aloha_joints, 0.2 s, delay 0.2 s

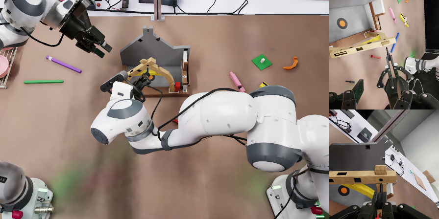R joints 76 40 -1 -83 -68 94 74, 407 57 258, 86 -37 -35, -1 -70 72, 9. L joints -13 0 -3 -118 -53 104 25, 453 200 351, -27 -73 -62, -21 -58 78, 60. Camera -188 0 1147, 45 -2 -89, -1 -100 1
[-0.230, 0.000, -0.053, -2.061, -0.929, 1.818, 0.440, 0.68, 1.320, 0.695, -0.011, -1.453, -1.189, 1.646, 1.286, 0.11]

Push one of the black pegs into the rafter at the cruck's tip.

[-0.230, 0.000, -0.053, -2.061, -0.929, 1.818, 0.440, 0.68, 1.307, 0.703, -0.021, -1.440, -1.192, 1.668, 1.279, 0.00]
